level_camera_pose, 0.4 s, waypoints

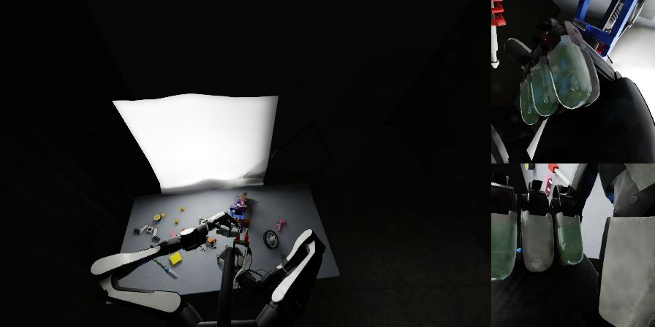R -49 1049 288, 6 84 54, 99 2 -15, 9, tips 44 87 62, 47 56 69, 19 76 -1, 32 72 -13, 47 73 -29. L -28 936 344, 99 1 -17, 14 49 86, 27, tips 15 -97 66, 19 -47 72, 9 -76 -4, 27 -74 -14, 44 -77 -30. Camera 1200, 1 78 63, 100 -1 0
R488762322506584554599502485009t500500500i500500500m500500500r500500500l500500500 L493734336599501483514549586027t500500500i500500500m500500500r500500500l500500500

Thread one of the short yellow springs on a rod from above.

R488764322508585553599500486000 L477737343599510487507547588034
